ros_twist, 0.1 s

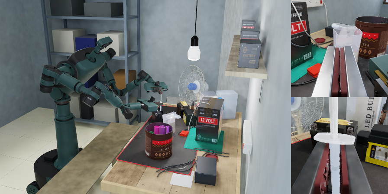R 574 32 131, 65 76 -11, 76 -65 0, 5. L 571 39 210, 58 -81 -5, -82 -58 0, 0. Camera 1080 -1681 832, -32 88 -34, 94 34 0

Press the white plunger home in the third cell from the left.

right_twist: {linear: {x: 0.000, y: 0.000, z: 0.000}, angular: {x: 0.00, y: 0.00, z: 0.00}}
right_gripper: {position: 0.000}
left_twist: {linear: {x: -0.001, y: -0.001, z: -0.038}, angular: {x: 0.00, y: 0.00, z: 0.00}}
left_gripper: {position: 0.000}
